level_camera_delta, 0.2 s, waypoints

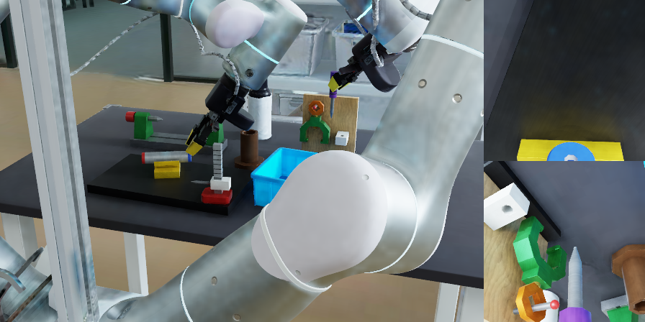R 206 342 1253, -49 69 53, -73 0 -68, 16. L -115 477 1229, -57 82 -5, 9 1 -100, 40. Camera 560, 0 39 92, 100 1 0

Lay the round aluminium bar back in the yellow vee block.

R501500500501500500484 L500479499502500483512
